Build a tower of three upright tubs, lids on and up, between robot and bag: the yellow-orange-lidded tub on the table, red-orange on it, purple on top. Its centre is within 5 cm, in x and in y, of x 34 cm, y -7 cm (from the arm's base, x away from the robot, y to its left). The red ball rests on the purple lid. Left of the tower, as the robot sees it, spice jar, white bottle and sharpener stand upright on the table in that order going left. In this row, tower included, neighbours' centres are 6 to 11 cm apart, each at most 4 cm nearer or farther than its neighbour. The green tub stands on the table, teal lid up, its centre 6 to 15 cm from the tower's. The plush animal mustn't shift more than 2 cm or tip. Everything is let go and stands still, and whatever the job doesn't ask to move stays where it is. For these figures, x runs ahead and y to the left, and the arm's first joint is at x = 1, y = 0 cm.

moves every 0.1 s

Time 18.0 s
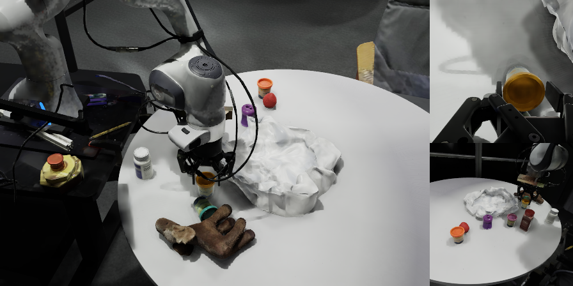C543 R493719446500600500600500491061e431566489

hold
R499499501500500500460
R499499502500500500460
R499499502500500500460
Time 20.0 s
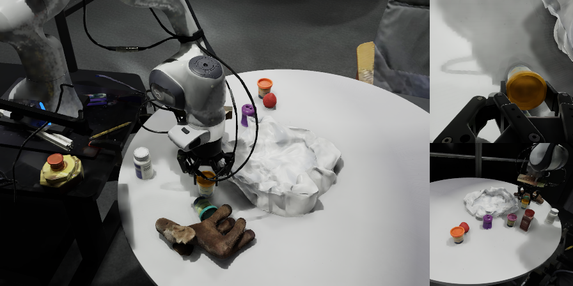C543 R492719446499600500600501491051e431566489

hold
hold
hold
hold
R500490502
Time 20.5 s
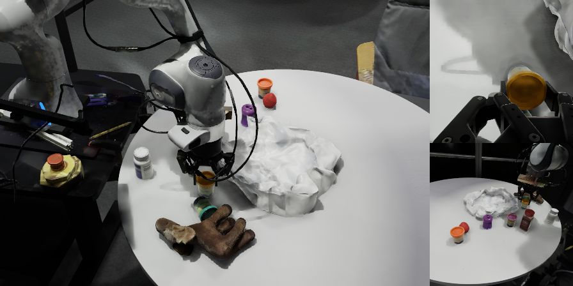C543 R492719446499600500600501491051e430566490

R498480504
R490475516
R483473527
R476475537
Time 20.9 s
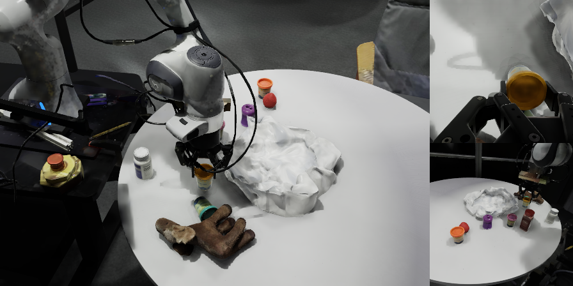C543 R490714450499600500600501491051e426562492

R471481543
R469487544
R469491543
R478494530
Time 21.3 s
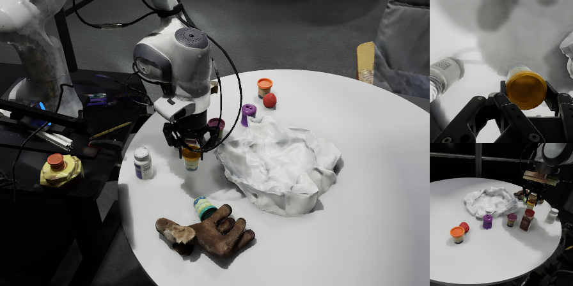C543 R482710463496600501600504491051e419557498

R480497529499500497490
R480500529499500496490
R480502531499500496490
R483502527499500497490
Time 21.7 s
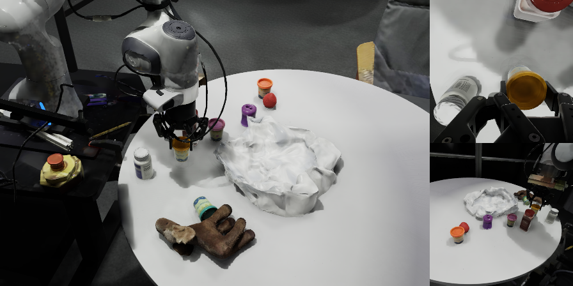C543 R475711472497600501600504491051e415554501

R488505523499500497490
R493507517499500496490
R495510514499500496490
R497510511499500497490
